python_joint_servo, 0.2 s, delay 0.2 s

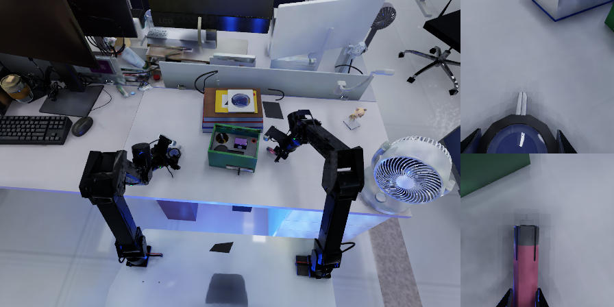R joints 9 118 87 -43 -15 -45, 431 -183 30, 17 29 -94, 84 -54 -1, 15. L joints 6 105 34 36 29 20, 409 254 18, 74 -42 -53, -48 -88 1, 51. Camera -137 9 932, 52 1 -85, 5 -100 2
right.servo_j([0.160, 2.054, 1.519, -0.757, -0.263, -0.789])
right.gripper.move(0.015)
left.servo_j([0.098, 1.828, 0.602, 0.627, 0.502, 0.342])
left.gripper.move(0.051)

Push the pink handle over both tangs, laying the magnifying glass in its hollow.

right.servo_j([0.199, 1.845, 1.428, -0.877, -0.271, -0.839])
right.gripper.move(0.000)
left.servo_j([0.067, 1.719, 0.592, 0.467, 0.653, 0.485])
left.gripper.move(0.040)
